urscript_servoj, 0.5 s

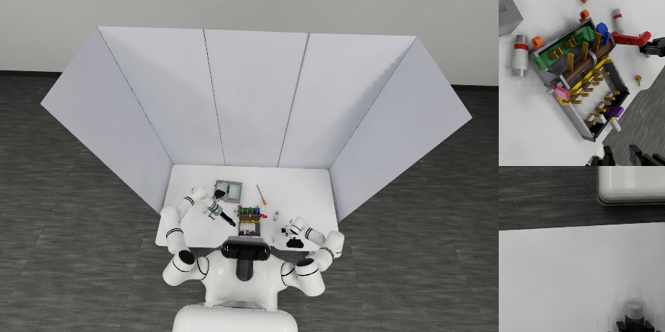R joints 29 88 -149 -81 43 52 236, 296 -255 15, 17 0 -98, -3 100 0, 22. L joints -52 -89 135 47 67 75 205, 289 99 140, -27 -56 -79, -43 -66 61, 26. Camera -82 -11 1504, 50 2 -87, 6 -100 1
servoj([0.5077, 1.5311, -2.6067, -1.4124, 0.7571, 0.9098, 4.1162]) # right
rq_move(164) # right
servoj([-0.9159, -1.5605, 2.3579, 0.8167, 1.1629, 1.3008, 3.5716]) # left
rq_move(148) # left

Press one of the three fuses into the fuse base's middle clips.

servoj([0.5068, 1.4915, -2.5918, -1.4930, 0.7583, 0.9547, 4.1466]) # right
rq_move(144) # right
rq_move(152) # left
